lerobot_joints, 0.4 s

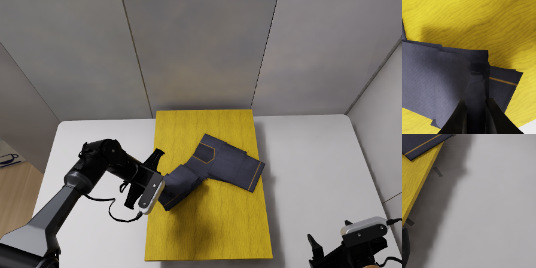R joints 7 15 -30 -2 60 -12, 136 -292 253, 75 9 -65, 26 -95 17, 90. L joints -17 91 -68 -30 67 116, 275 119 206, -2 -47 -88, -85 48 -23, 12. Camera -12 15 941, 53 -1 -85, -2 -100 0
{"right_j1.pos": 7.3, "right_j2.pos": 14.5, "right_j3.pos": -30.3, "right_j4.pos": -1.6, "right_j5.pos": 59.6, "right_j6.pos": -12.4, "right_grip.pos": 90, "left_j1.pos": -16.7, "left_j2.pos": 91.4, "left_j3.pos": -68.3, "left_j4.pos": -29.6, "left_j5.pos": 66.5, "left_j6.pos": 116.4, "left_grip.pos": 12}

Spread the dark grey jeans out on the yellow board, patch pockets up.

{"right_j1.pos": 15.5, "right_j2.pos": 32.8, "right_j3.pos": -35.6, "right_j4.pos": -4.7, "right_j5.pos": 57.3, "right_j6.pos": -21.3, "right_grip.pos": 81, "left_j1.pos": -6.5, "left_j2.pos": 94.6, "left_j3.pos": -64.0, "left_j4.pos": -43.2, "left_j5.pos": 67.3, "left_j6.pos": 116.6, "left_grip.pos": 0}
